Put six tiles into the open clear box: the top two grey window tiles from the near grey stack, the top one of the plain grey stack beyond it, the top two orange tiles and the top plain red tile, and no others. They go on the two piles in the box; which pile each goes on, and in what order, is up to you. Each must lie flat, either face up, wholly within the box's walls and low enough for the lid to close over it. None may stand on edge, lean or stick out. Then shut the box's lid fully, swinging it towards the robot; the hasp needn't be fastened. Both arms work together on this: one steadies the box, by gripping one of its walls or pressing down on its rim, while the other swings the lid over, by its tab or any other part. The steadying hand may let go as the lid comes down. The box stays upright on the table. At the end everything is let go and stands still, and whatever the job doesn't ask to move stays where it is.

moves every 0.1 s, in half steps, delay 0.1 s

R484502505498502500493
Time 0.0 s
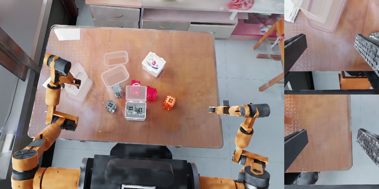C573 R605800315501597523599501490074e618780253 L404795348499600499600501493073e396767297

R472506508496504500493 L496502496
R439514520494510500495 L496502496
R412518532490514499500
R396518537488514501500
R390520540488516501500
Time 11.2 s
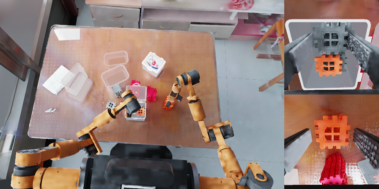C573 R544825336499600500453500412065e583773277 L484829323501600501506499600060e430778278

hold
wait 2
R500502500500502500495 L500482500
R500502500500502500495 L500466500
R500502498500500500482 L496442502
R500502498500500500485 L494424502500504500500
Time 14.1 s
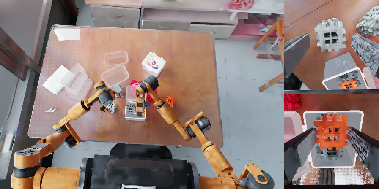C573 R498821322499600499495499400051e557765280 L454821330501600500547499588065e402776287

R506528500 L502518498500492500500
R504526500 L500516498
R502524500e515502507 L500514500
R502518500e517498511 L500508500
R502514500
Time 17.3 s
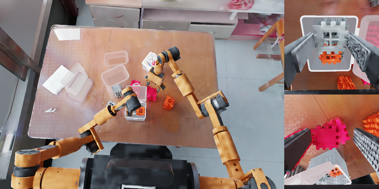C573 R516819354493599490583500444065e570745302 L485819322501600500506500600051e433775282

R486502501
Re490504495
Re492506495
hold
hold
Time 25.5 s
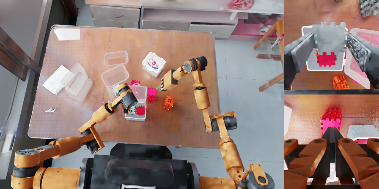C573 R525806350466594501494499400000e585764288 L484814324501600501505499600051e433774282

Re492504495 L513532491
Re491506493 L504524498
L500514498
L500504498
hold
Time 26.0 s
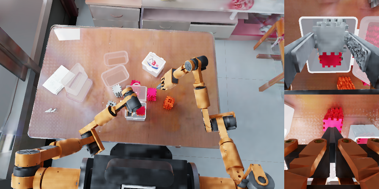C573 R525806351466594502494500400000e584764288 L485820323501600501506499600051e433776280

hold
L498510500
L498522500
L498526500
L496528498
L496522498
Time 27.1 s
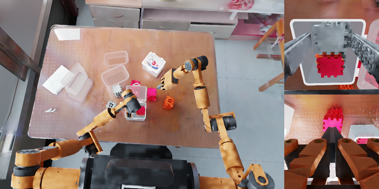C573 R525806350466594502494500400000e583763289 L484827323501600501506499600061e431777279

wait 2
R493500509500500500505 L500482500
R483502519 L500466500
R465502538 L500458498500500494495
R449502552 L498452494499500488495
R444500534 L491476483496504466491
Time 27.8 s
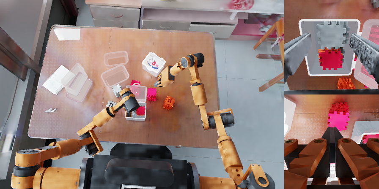C573 R518807358466594501494499400000e579759292 L484818322505600500506499600057e427779276

R445500514 L486500471494508444491
R450502503 L477510461491508432491e370554419
R454502499 L477510459491510428491e369542405
R466500498 L478506465492508438491
R476500500e480498495 L482504469488506447491
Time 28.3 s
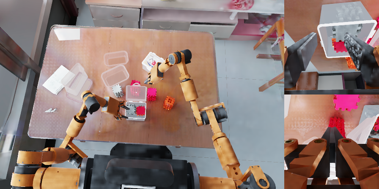C573 R506807359465594501495499400000e571754295 L479819313560580491516499599040e406788260

R488502501 L497512478492498466491
L509518487495490482491
L520520493499490490491
L522522495500488498491e531508458
L520518497500488500491e532506466
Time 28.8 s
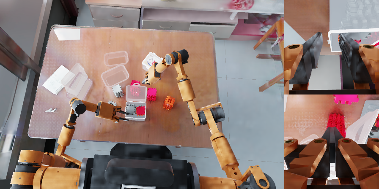C573 R504807359466594501494499400000e568754294 L482823310574567493510500600024e400790246

L518514497500492500491
L508508499498496500491
L502500500500498498492
L500500500500500500493
L500500500500500500495
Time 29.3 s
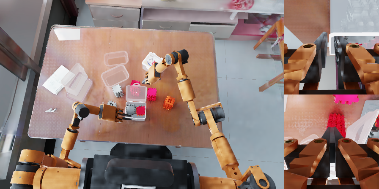C573 R504807359466594501494499400000e568754294 L484825310574567496506500600007e404791242

L500500500500500500495
hold
hold
hold
R499500488 L500500500500500500505
R498498476
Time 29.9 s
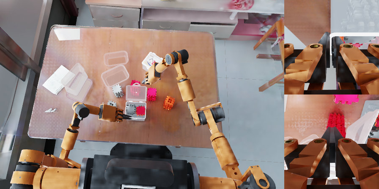C573 R504807358466594501495500400000e568755294 L484825310574567496506500600002e404791242

R500490472
R500480472
R498474464
R497472458
R499478454
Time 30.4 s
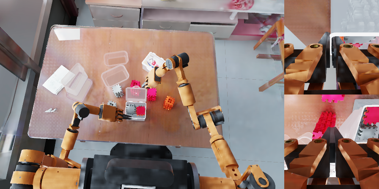C573 R504801349466594501494500400000e568759290 L484825310574567496506500600002e404791242

R499482450
R497488450
R497494450
R499500452
R499504454
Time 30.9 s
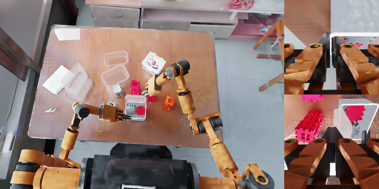C573 R503798337466594502494500400000e568764285 L484825310574567496506500600002e404791242

R497506460e515520483
R498508468e517516487
R500510476 L500500500500500500514
R499510478 L500500500500500500512
R501508482 L488488501500506500508e479498519
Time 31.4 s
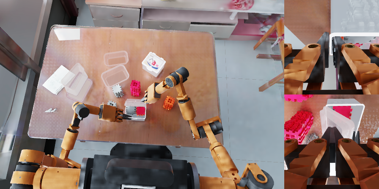C573 R502800328466594501494499400000e570769280 L484825310574567496506500600012e402790245

R501508484 L476478502500512500500e469494538
R499512482 L454460505500528502500
R499514480e517512491 L434446504500540502500
R499518478e521514489 L424440509502546504540
R500520476 L420440507504550506540
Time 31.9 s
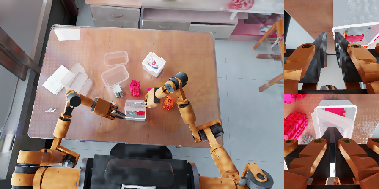C573 R502804323466594501494499400000e572772276 L471814310569568474535500594024e393785261

R500524476 L432448509504544504540
R499528478 L446458506502536504528
R499530480 L464472502500522502517e497476544
R501530482 L480484505500512502507e504488524
R501530486 L492494503500506502500
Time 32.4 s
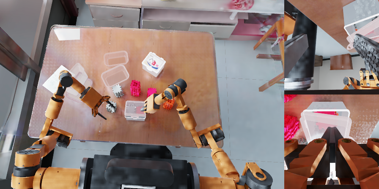C573 R502811317466594501494499400000e574776271 L458805311557571457560500580070e386777280

R499528488
R499522492
R502518496e516506495
R502510498e514504499
hold
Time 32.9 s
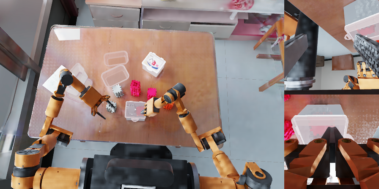C573 R502816316466594501495499400000e576778268 L458804312556571457560500580070e386776282

hold
hold
R500486500
R500472500
R514458499
R530448498502500496500
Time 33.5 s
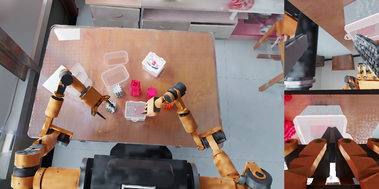C573 R503811315466594501494499400000e577777270 L458804312556571457560500580070e386776282

R564458498501500490540
R594472496499500486540
R598478495499500484540
R592480496499500486540
R574484497499500490530
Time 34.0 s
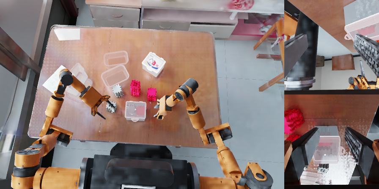C573 R525803314478597501494499400054e584775275 L458804312556571457560500580070e386776282

R560486498499500492518
R540490499500500494505
R524496498e502500498
R510498499e496502496
hold
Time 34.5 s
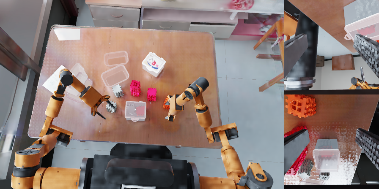C573 R535800314482598500494499400071e589774277 L458804312556571457561500580070e386776282

hold
hold
hold
hold
hold
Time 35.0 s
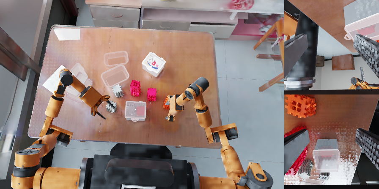C573 R535800314482598500494499400071e589774277 L458804312556571457561500580070e386776282

hold
hold
hold
hold
hold
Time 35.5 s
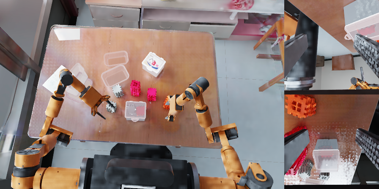C573 R535800314482598500494499400071e589774277 L458804312556571457561500580070e386776282

hold
hold
hold
hold
hold
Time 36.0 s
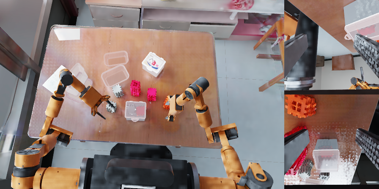C573 R535800314482598500494499400071e589774277 L458804312556571457561500580070e386776282

done
